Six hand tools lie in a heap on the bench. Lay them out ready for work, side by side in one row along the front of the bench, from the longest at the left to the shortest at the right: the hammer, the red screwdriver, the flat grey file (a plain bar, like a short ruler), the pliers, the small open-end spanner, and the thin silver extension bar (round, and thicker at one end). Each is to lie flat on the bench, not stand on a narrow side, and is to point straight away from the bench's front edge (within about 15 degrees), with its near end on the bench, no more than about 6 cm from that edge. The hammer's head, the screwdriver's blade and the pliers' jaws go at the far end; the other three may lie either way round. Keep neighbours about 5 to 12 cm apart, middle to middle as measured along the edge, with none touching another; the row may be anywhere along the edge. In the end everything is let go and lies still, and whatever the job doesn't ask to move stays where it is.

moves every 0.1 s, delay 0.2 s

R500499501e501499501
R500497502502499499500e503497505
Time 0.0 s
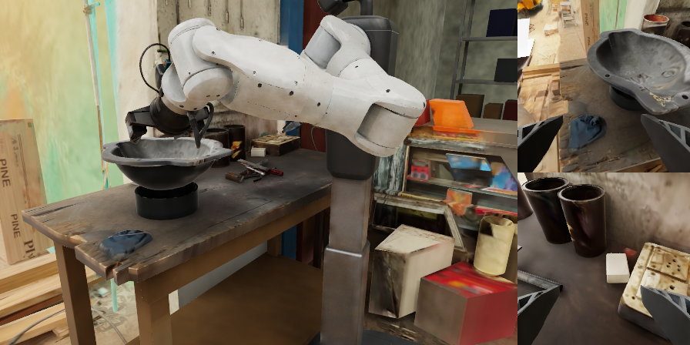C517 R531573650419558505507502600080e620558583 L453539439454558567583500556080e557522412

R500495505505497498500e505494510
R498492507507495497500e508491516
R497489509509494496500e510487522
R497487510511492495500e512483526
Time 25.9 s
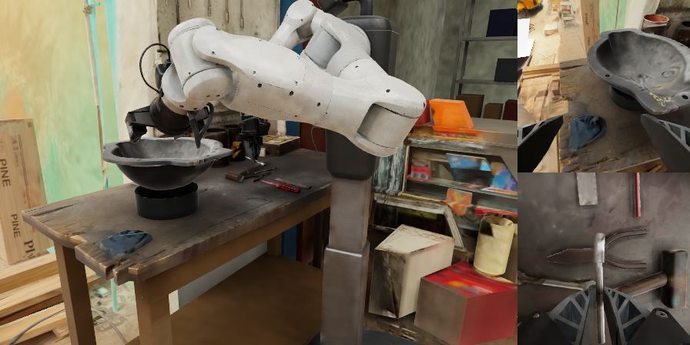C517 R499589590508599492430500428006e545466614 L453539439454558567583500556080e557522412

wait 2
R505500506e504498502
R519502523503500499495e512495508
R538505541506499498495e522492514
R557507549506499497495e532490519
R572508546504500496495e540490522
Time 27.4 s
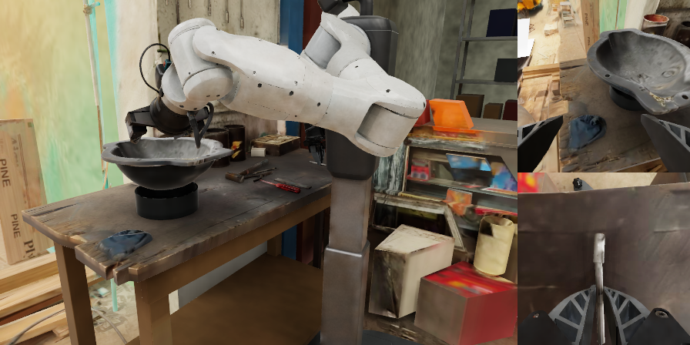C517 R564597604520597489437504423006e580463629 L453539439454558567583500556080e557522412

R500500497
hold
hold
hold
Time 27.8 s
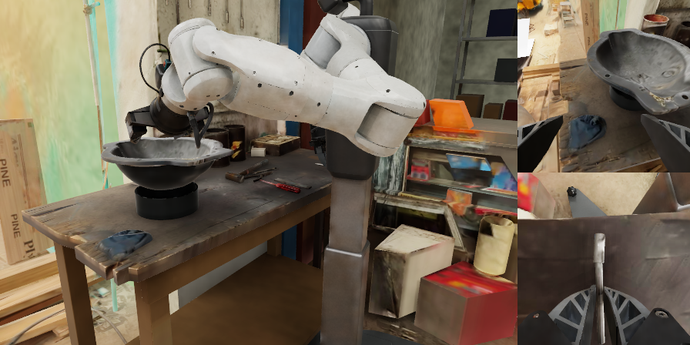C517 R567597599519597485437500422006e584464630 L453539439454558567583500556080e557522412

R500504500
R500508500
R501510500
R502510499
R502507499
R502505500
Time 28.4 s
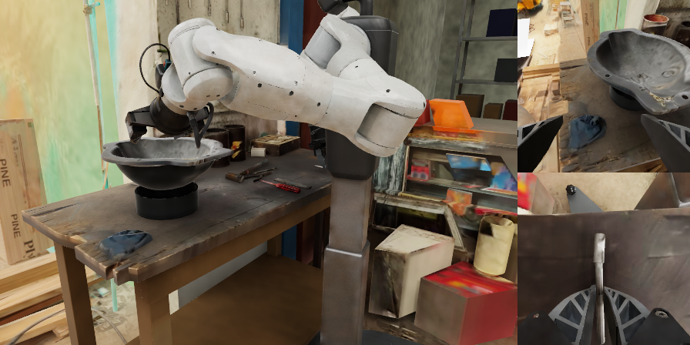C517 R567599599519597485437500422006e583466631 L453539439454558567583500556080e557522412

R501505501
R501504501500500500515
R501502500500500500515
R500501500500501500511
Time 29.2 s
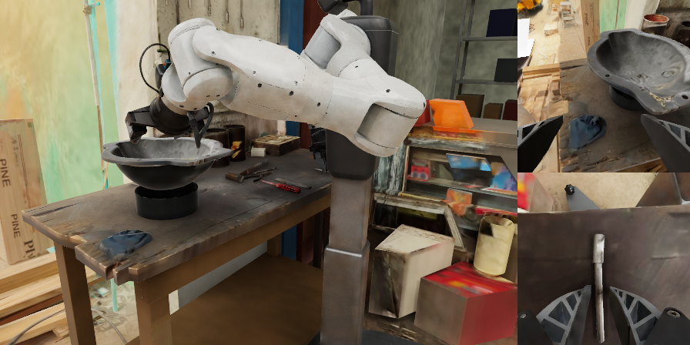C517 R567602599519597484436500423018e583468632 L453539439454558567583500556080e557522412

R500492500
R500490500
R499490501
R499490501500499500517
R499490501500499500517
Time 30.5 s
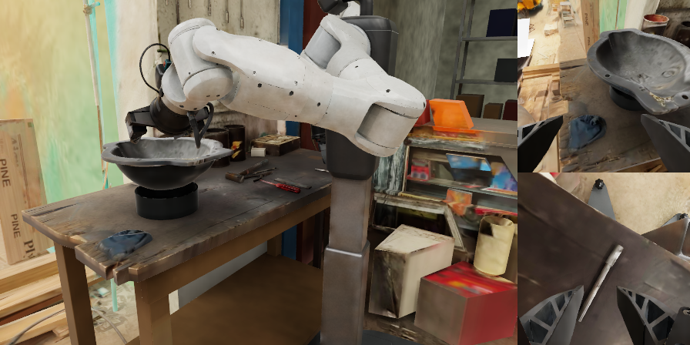C517 R567594599518597484495485401032e585461629 L453539439454558567583500556080e557522412

R502500502495470503500
R503500502499494500500
R501500501
hold
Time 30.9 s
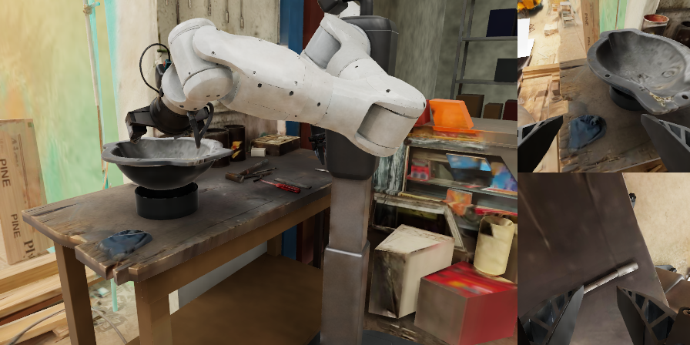C517 R567594599519597484547477415032e582460628 L453539439454558567583500556080e557522412

hold
hold
R494500508502498500500e494498498
R475500524506493501500e479495494
R449499540510487503500e461493487
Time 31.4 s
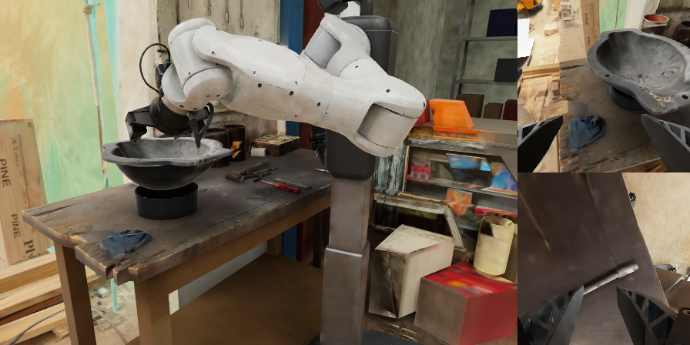C517 R567594599518597484547477415032e581459627 L453539439454558567583500556080e557522412

R423497542511481505500e445494479
R401496524509477507500e435499472
R389497494506474508500e431506466
R392499461502473507500e434513462
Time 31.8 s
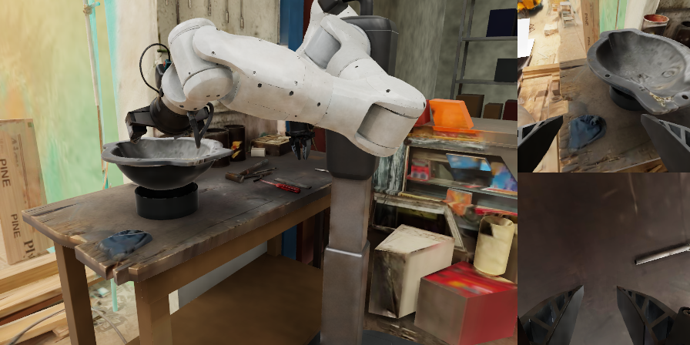C517 R540593613512599498564491424032e566458622 L453539439454558567583500556080e557522412

R408502438498476506500e443518462
R433505434495481504500e457518468
R463505452496487502500e474514479
R487504480499495500500e489507490
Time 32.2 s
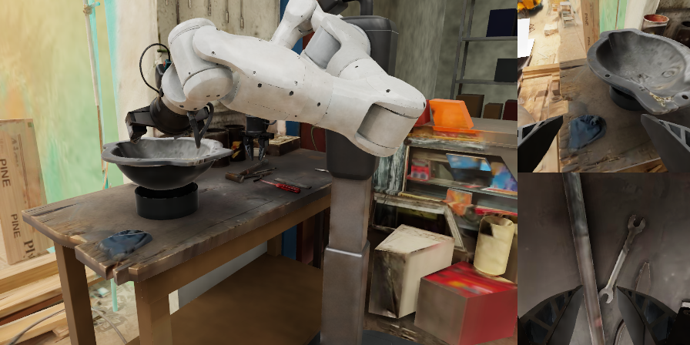C517 R501591600501600502585500447032e544461609 L453539439454558567583500556080e557522412

R499503495
hold
hold
hold
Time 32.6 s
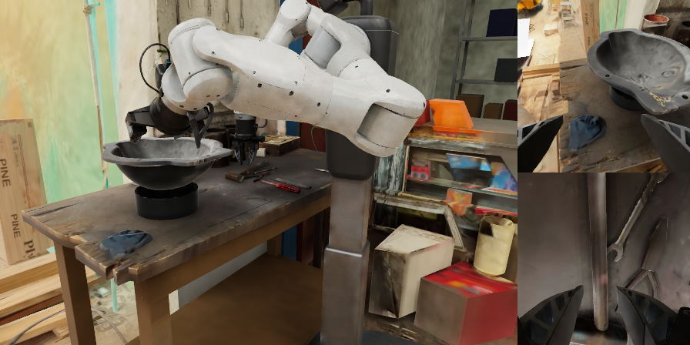C517 R492592588499600498590500456032e537465604 L453539439454558567583500556080e557522412

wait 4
R500505500
R500510500
R500514500
R500514499
R501514500
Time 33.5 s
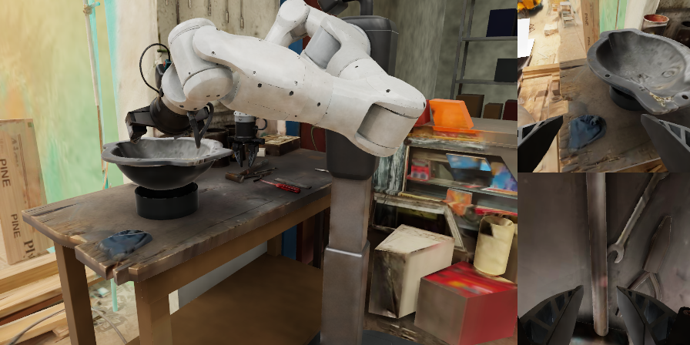C517 R492595588500600499590500456032e536467604 L453539439454558567583500556080e557522412

R501514500
R501509500
R501506500
R500505500
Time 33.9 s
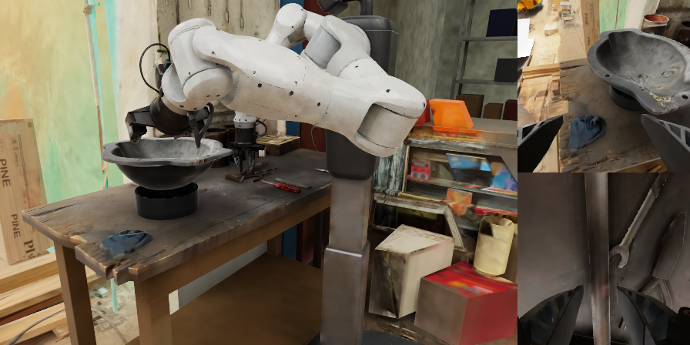C517 R492600587500600499590499456032e534470604 L453539439454558567583500556080e557522412

R500503500500499501468
R500501500500499501468
R501500501500500500481
R501500501500500500483
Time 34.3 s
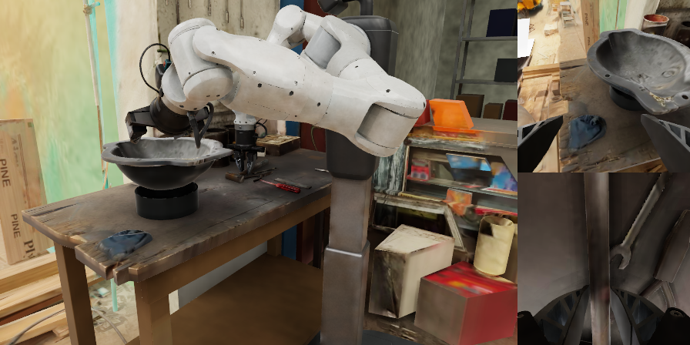C517 R491601587499600499590500457019e534472604 L453539439454558567583500556080e557522412

R501500501500500500483
R501500501500500500483
R501496501
R501491501
R498487501
R496486502
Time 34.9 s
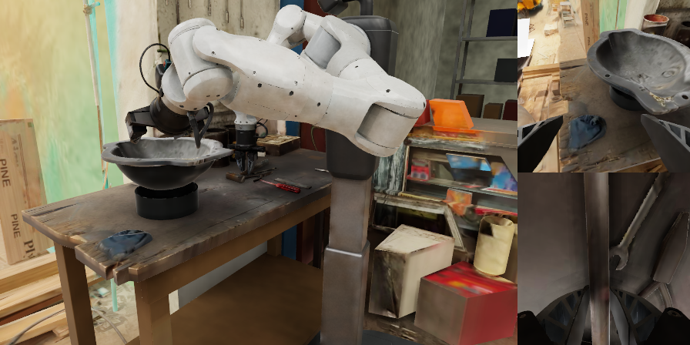C517 R492601587500600499590500457018e534471604 L453539439454558567583500556080e557522412

R497485501
R497484500501500500490
R496483500
R496483500
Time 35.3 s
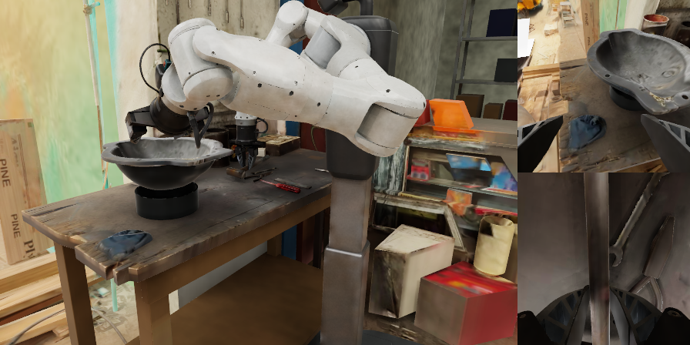C517 R493596587500600499590499457018e536468604 L453539439454558567583500556080e557522412

R497489500501515501490
R497494501501530501490
R498497500500534500490
R500499500499534500490
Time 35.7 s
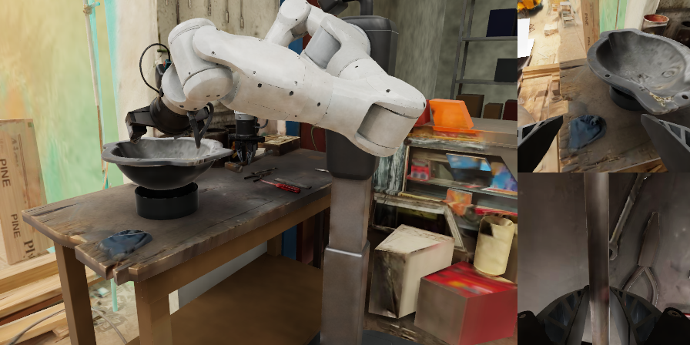C517 R492592587500600501582500443018e538465605 L453539439454558567583500556080e557522412

R499499500499534501490
R500499501499534500490
R499499499499534500490
R498499500500534501490e498496495
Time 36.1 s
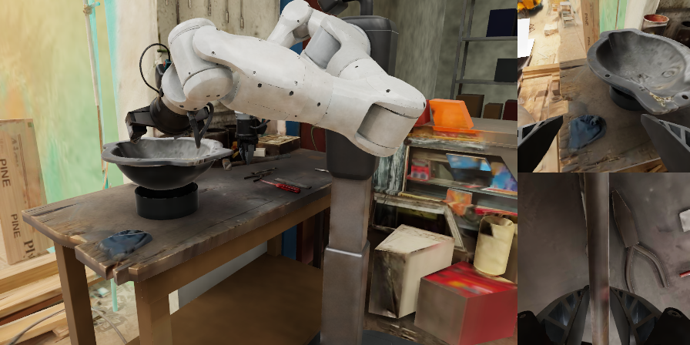C517 R492592588500600500543500410018e540467609 L453539439454558567583500556080e557522412

R498499500501533501490e497495493
R498497501501532500490
R497497500500533501490
R497498502501534501490
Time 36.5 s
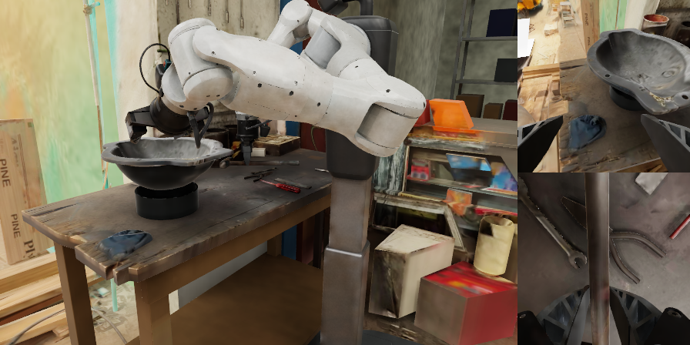C517 R493592587501600499492500400018e539467608 L453539439454558567583500556080e557522412

R498498501501519500490
R498498500500503500490
R496498500
R497498500
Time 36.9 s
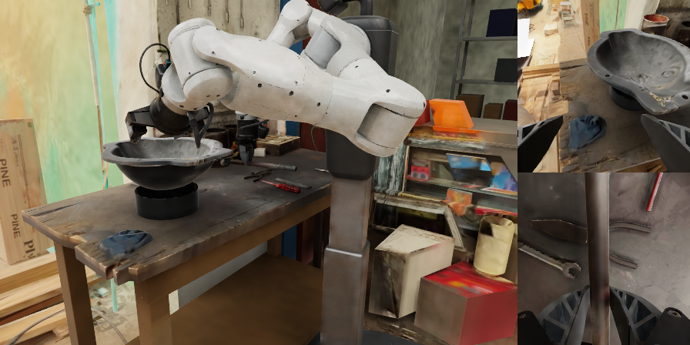C517 R493592587501600500457500410018e539467608 L453539439454558567583500556080e557522412

R497498500
R497498499
R497498499
R497498500
R497498500
R497498500
R497498500
R497498500
R498498500
R498499500
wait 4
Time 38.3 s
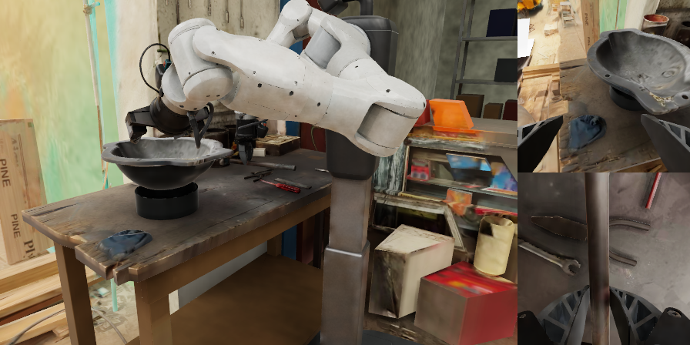C517 R492591588501600500458500409018e539466608 L453539439454558567583500556080e557522412

R496501491501502501490e496501495
R487504470501506503490e485504483
R482508444500510502490e474509468
R488512429500511500490e470513459
R499514430501510499490e473515460
R507512451501506497490e482511471
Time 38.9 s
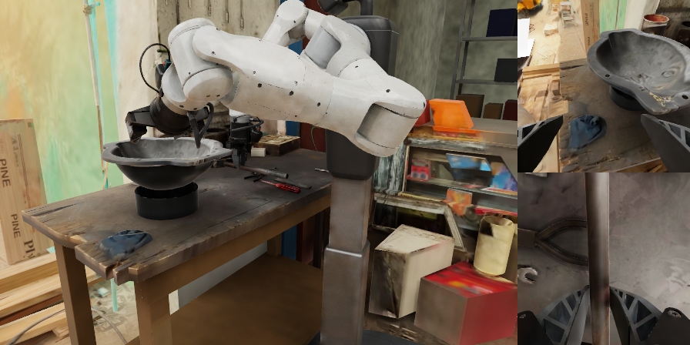C517 R486592576497600500448498415018e534468602 L453539439454558567583500556080e557522412

R506507479e492506486
R501502497
hold
hold
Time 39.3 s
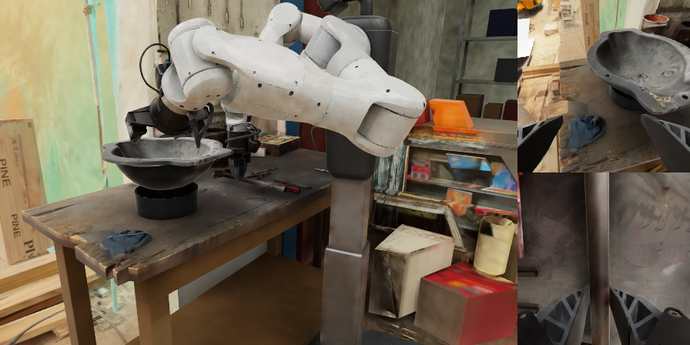C517 R486596556499600500439500420018e527472590 L453539439454558567583500556080e557522412

hold
R501504501
R501508501
R501511501
R501511500
R501507500
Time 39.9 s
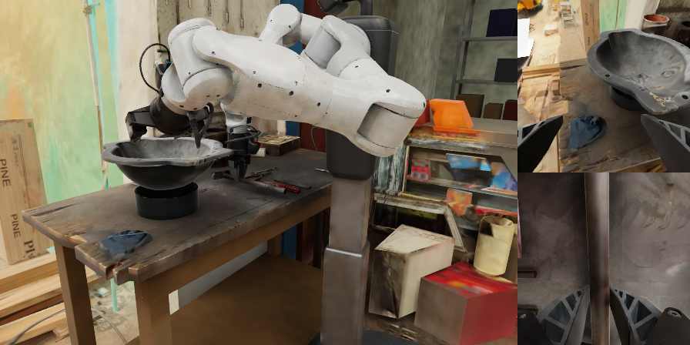C517 R486598557499600501439500421018e526473590 L453539439454558567583500556080e557522412

R501505500
R500505500e497499492
R500504500500500500514e498498492
R500501500501499500514
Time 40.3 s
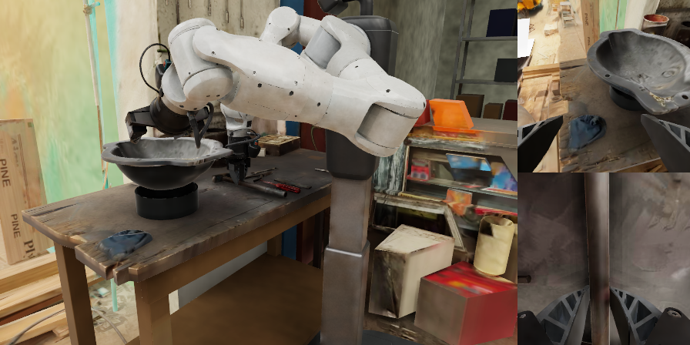C517 R486600556499600501439500421018e525475589 L453539439454558567583500556080e557522412

R499500501500499500511
hold
R501501501
R502501502
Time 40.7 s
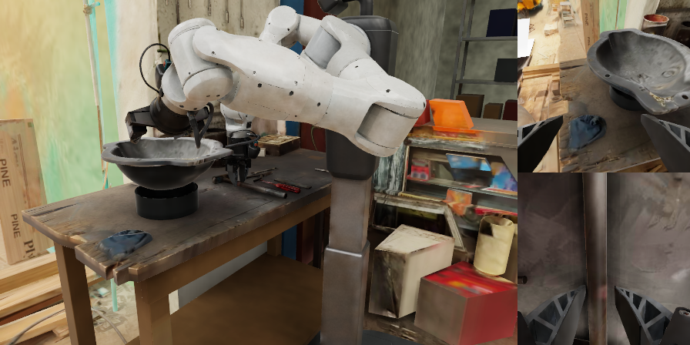C517 R486601556499600501440500420028e525474587 L453539439454558567583500556080e557522412

R502501502
R502496502
R502492501
R501489501
R502488502
R502488502500500500507
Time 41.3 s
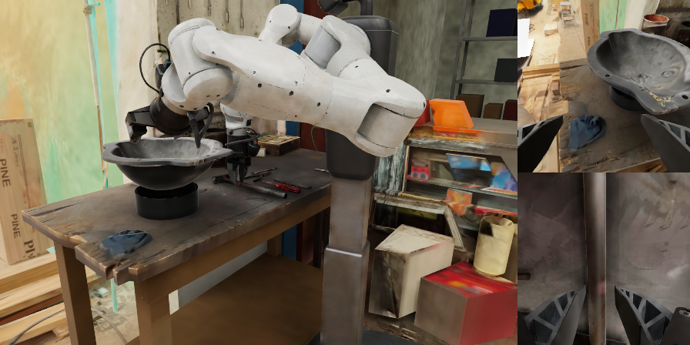C517 R486598556499600501440500420028e525473588 L453539439454558567583500556080e557522412

R501488501500500500507
R501493502500523500505
R502498502500546500500
R504502501499529499500
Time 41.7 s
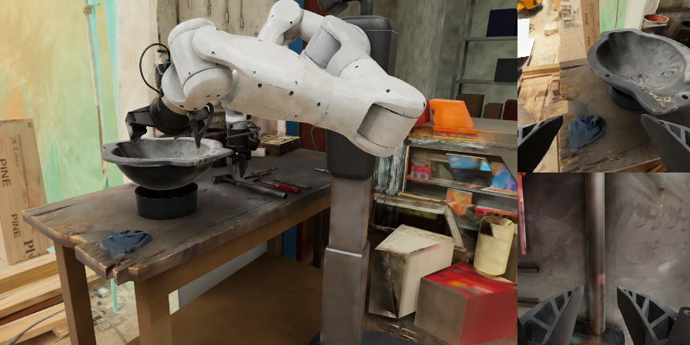C517 R485594556498600501434499425033e527470589 L453539439454558567583500556080e557522412

R504503500499506499500
R503502501
R502502501
R502502501
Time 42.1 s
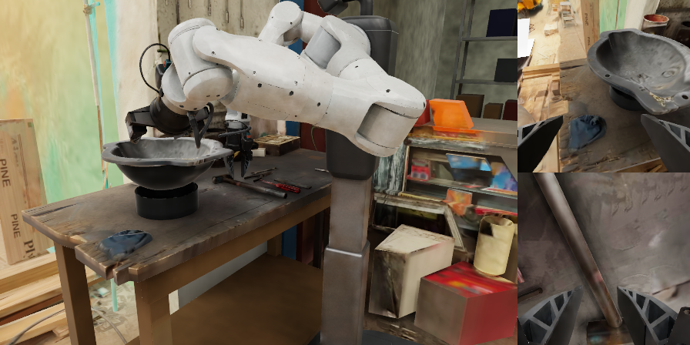C517 R486593556498600501413499450033e527471591 L453539439454558567583500556080e557522412

R502502501
R502502501
R502502501
R502502501
R502501501
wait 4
R500500502499503500500e501500503
R502499509497511501500e506499513
R504499519494522502500e513499527
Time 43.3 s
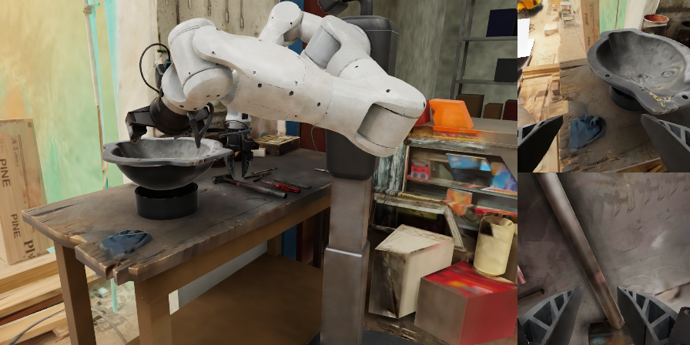C517 R486593557498600500413499451033e528471592 L453539439454558567583500556080e557522412

R507497529492531503500e521499538
R512496538492537503500e529499545
R519496544492541502500e536501549
R526498547494542500500e541503548
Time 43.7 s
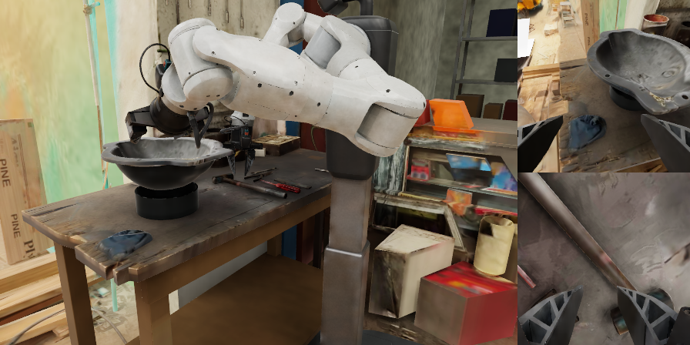C517 R488593563495600494403493477033e532471600 L453539439454558567583500556080e557522412

R533499545496540498500e544506544
R538500538497535496500e544507538
R539500529497529495500e540508530
R532500519498522495500e533507522
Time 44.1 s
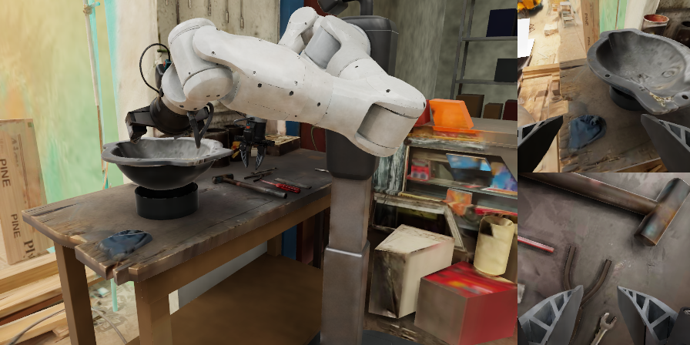C517 R500593583490599492409494542033e549472620 L453539439454558567583500556080e557522412

R520500510499513497500e520505512
R507500503499505499500e509502505
R502500501
hold
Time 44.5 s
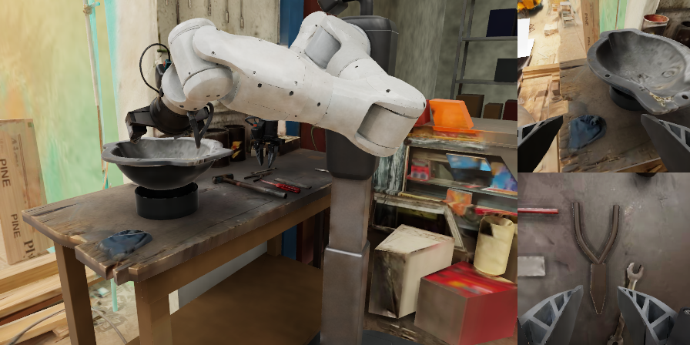C517 R511593590493599492423500564033e560475628 L453539439454558567583500556080e557522412

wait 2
R500505499
R499510499
R499513498
R499513497
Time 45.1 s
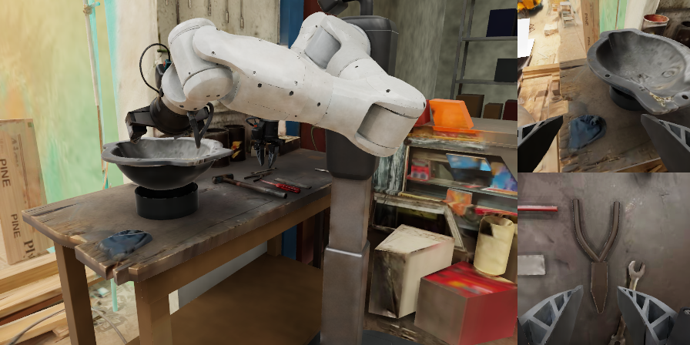C517 R512594590494599492424500565033e560475628 L453539439454558567583500556080e557522412

R500509498
R500508498e492499495
R499509498e490499494
R499508499
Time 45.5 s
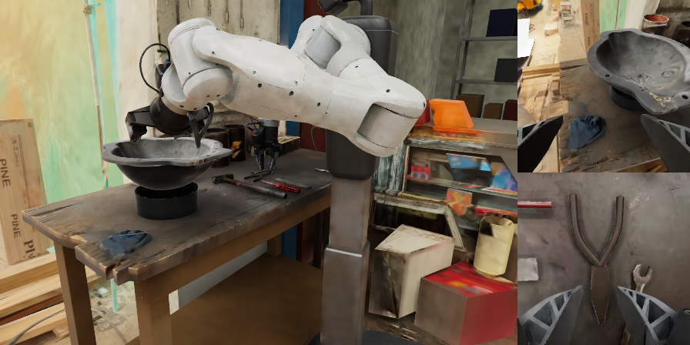C517 R512599589494599492424501565033e558478628 L453539439454558567583500556080e557522412

R499506499
R500506499
R500504499500499500467
R500502499500499500467
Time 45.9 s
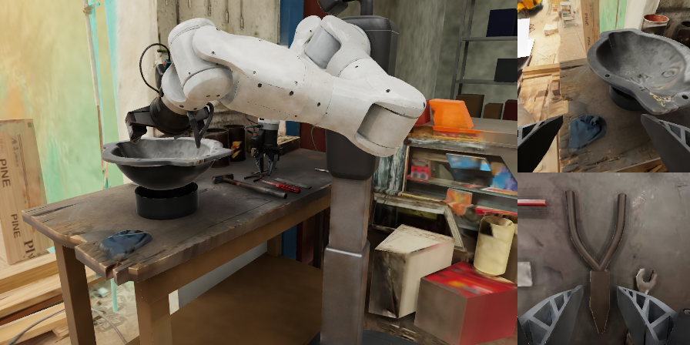C517 R511601589494599492424500565033e555478627 L453539439454558567583500556080e557522412

R500501500500500500480
R500501499500500500492
R500501499500500500492
R501501499500500500492
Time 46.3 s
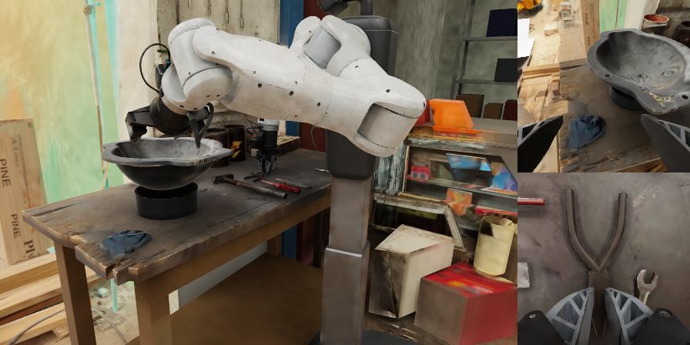C517 R511602589494599492423500564009e555479626 L453539439454558567583500556080e557522412

R501496499
R500492500
R499488500e502487497
R499487500e502487497
R498488499502499499492
R498491500504500497492
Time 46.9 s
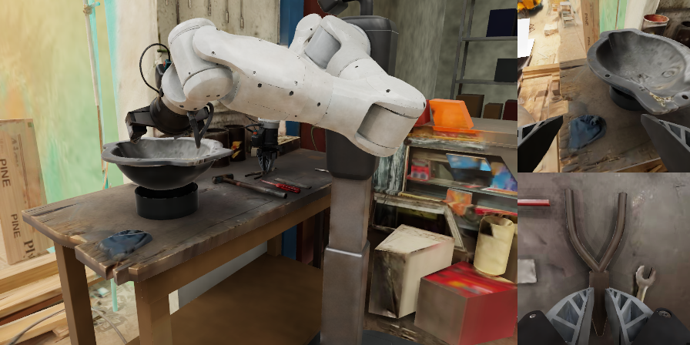C517 R512599589494600492424500565009e555476626 L453539439454558567583500556080e557522412

R498491499505499496492
R498491500506499496492
R497495499503481498492
R497498499501463501492e485479479
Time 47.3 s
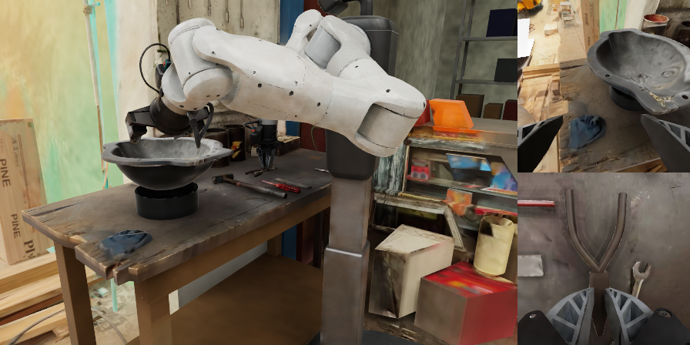C517 R512596589499600498424501565009e553473623 L453539439454558567583500556080e557522412

R499498501501458501492e485477477
R498497501502457500492
R498498501502458500492
R499498500501458500492
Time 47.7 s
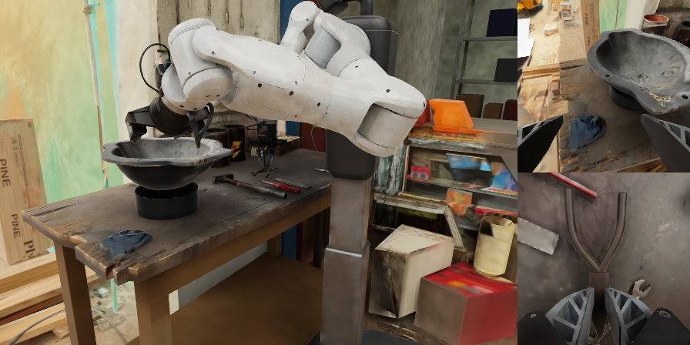C517 R511595589500600499402500519009e548467616 L453539439454558567583500556080e557522412

R500498500501476500492
R500498501501495500492
hold
hold
